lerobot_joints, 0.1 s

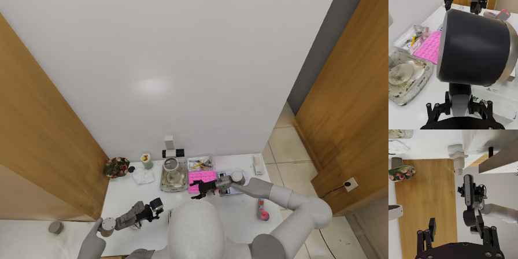R joints 75 56 -98 -105 -117 2 -39, 344 20 235, -7 93 -35, -100 -7 0, 65. L joints 68 64 -38 -122 -43 -3 -46, 272 219 186, 40 -80 -46, -90 -44 -1, 26. Camera -52 4 1271, 62 -1 -78, -5 -100 -3
{"right_j1.pos": 74.6, "right_j2.pos": 55.5, "right_j3.pos": -97.5, "right_j4.pos": -105.1, "right_j5.pos": -117.3, "right_j6.pos": 1.6, "right_j7.pos": -39.4, "right_grip.pos": 93, "left_j1.pos": 67.6, "left_j2.pos": 63.9, "left_j3.pos": -38.1, "left_j4.pos": -121.6, "left_j5.pos": -43.4, "left_j6.pos": -3.2, "left_j7.pos": -45.8, "left_grip.pos": 37}

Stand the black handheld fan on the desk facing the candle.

{"right_j1.pos": 75.4, "right_j2.pos": 58.8, "right_j3.pos": -97.5, "right_j4.pos": -104.0, "right_j5.pos": -117.2, "right_j6.pos": 2.5, "right_j7.pos": -43.1, "right_grip.pos": 100, "left_j1.pos": 77.7, "left_j2.pos": 38.8, "left_j3.pos": -44.0, "left_j4.pos": -128.5, "left_j5.pos": -37.0, "left_j6.pos": -3.8, "left_j7.pos": -45.2, "left_grip.pos": 7}
